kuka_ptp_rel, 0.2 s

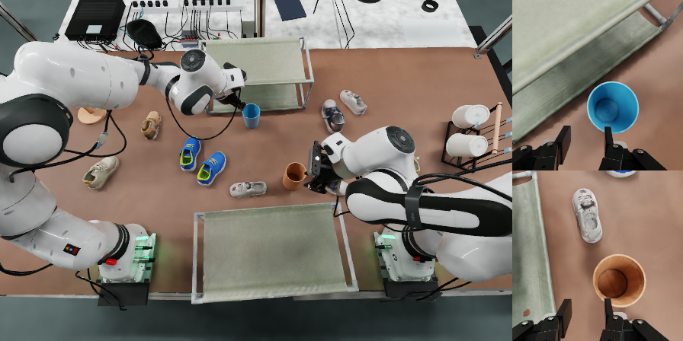R joints 46 -25 18 -165 41 158 -53, 198 -155 182, 5 37 -93, 99 -14 0, 40. L joints -22 21 -16 -120 12 162 -10, 532 100 155, 28 -27 -92, -61 -79 5, 40. Camera -50 18 932, 35 1 -94, -1 -100 -1

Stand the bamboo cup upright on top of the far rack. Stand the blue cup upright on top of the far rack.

R: PTP_REL {A1 -0.11, A2 -0.14, A3 -0.02, A4 0.04, A5 -0.07, A6 -0.32, A7 0.03}
R: GRIP(39.8)
L: PTP_REL {A1 0.08, A2 0.04, A3 -0.11, A4 0.05, A5 0.29, A6 -0.01, A7 -0.28}
L: GRIP(39.7)
